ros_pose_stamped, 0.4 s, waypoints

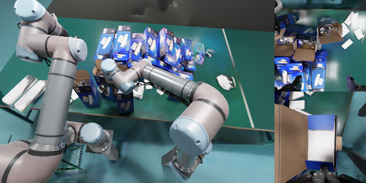R 310 227 383, 16 4 -99, -96 -24 -17, 0. L 370 435 688, 46 4 -89, -1 100 3, 87. Camera -194 46 1226, 51 3 -86, 9 -100 2
right_pose: {position: {x: 0.3099, y: 0.2270, z: 0.3826}, orientation: {x: -0.787, y: 0.612, z: -0.053, w: 0.066}}
right_gripper: {position: 0.0004}
left_pose: {position: {x: 0.3702, y: 0.4345, z: 0.6885}, orientation: {x: -0.001, y: 0.972, z: 0.018, w: 0.235}}
left_gripper: {position: 0.0874}

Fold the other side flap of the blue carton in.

right_pose: {position: {x: 0.3124, y: 0.2175, z: 0.3794}, orientation: {x: -0.786, y: 0.612, z: -0.055, w: 0.072}}
right_gripper: {position: 0.0395}
